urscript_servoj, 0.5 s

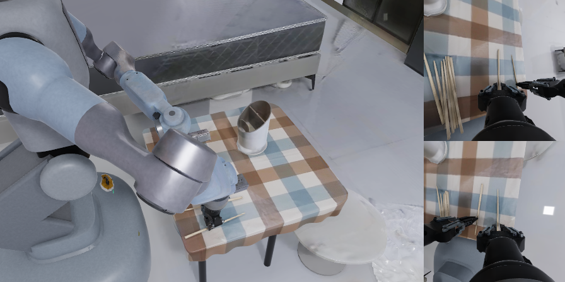R joints 16 36 -96 94 127 -28 23, 348 -242 15, -2 21 -98, 8 -97 -21, 15. L joints 23 -75 48 -85 -114 20 -54, 362 -147 16, 14 -39 -91, -9 -92 38, 14. Camera 121 -862 977, 26 69 -67, 93 -36 0
servoj([0.2834, 0.6287, -1.6786, 1.6444, 2.2168, -0.4901, 0.3929]) # right
rq_move(217) # right
servoj([0.4089, -1.3125, 0.8362, -1.4816, -1.9829, 0.3506, -0.9495]) # left
rq_move(220) # left

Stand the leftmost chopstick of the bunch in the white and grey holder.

servoj([0.3967, 0.4936, -1.6804, 1.8048, 2.1969, -0.5288, 0.4708]) # right
servoj([0.3568, -1.2424, 0.7722, -1.6151, -2.1209, 0.3641, -1.1427]) # left
rq_move(219) # left
